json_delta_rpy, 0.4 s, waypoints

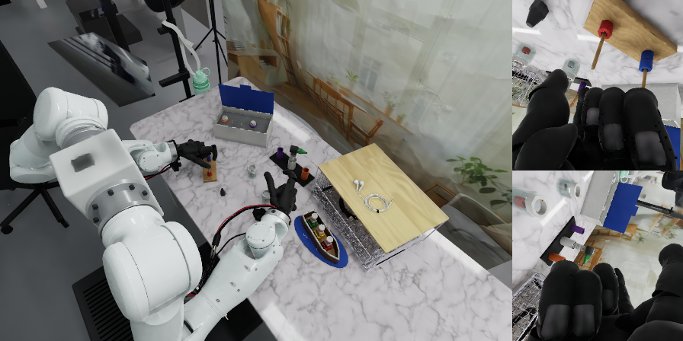R 408 -53 228, 25 95 21, -90 15 41, 57, tips -15 -110 196, 7 -171 202, 11 -119 114, 15 -111 103, 21 -115 96. L 320 220 106, 31 -62 -72, 89 45 0, 27, tips -28 138 200, -20 163 200, -11 118 119, -7 114 105, 2 117 92. Camera 42 -428 964, 37 47 -80, 79 -61 0

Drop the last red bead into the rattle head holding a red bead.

{"right": {"position": {"x": 0.1, "y": 0.0, "z": 0.1}, "grip": 0.65, "thumb": {"thumb_x": 0.6, "thumb_y": -0.1, "thumb_z": 0.0}, "index": {"index_x": 0.3, "index_y": 0.4, "index_z": -0.2}, "ring": {"ring_x": -0.2, "ring_y": -0.1, "ring_z": -0.2}}, "left": {"position": {"x": -8.4, "y": 16.3, "z": -1.0}, "rotation": {"roll": 0.0, "pitch": 0.1, "yaw": 1.0}, "grip": 0.33, "thumb": {"thumb_x": 0.6, "thumb_y": 0.4, "thumb_z": -0.2}, "index": {"index_x": 0.4, "index_y": -0.7, "index_z": -0.2}, "little": {"little_x": -0.1, "little_y": 0.1, "little_z": -0.1}}}
